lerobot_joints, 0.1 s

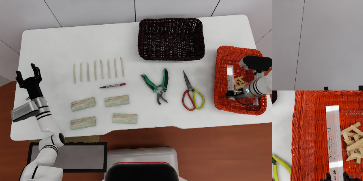R joints 23 77 73 73 62 -78 198, 329 -413 62, 10 -1 -100, -15 -99 0, 26. L joints -15 -117 -86 -15 140 65 -7, 472 457 131, 92 38 13, 36 -92 14, 62. Camera 146 -5 853, 28 1 -96, -5 -100 -2
{"right_j1.pos": 22.9, "right_j2.pos": 76.5, "right_j3.pos": 72.5, "right_j4.pos": 72.8, "right_j5.pos": 62.2, "right_j6.pos": -78.4, "right_j7.pos": 197.7, "right_grip.pos": 42, "left_j1.pos": -14.6, "left_j2.pos": -117.4, "left_j3.pos": -86.2, "left_j4.pos": -15.0, "left_j5.pos": 140.3, "left_j6.pos": 64.6, "left_j7.pos": -7.1, "left_grip.pos": 100}

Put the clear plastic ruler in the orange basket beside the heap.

{"right_j1.pos": 22.7, "right_j2.pos": 79.6, "right_j3.pos": 71.1, "right_j4.pos": 68.9, "right_j5.pos": 60.4, "right_j6.pos": -75.0, "right_j7.pos": 196.1, "right_grip.pos": 24, "left_j1.pos": -14.6, "left_j2.pos": -117.4, "left_j3.pos": -86.2, "left_j4.pos": -15.0, "left_j5.pos": 140.3, "left_j6.pos": 64.6, "left_j7.pos": -7.1, "left_grip.pos": 100}
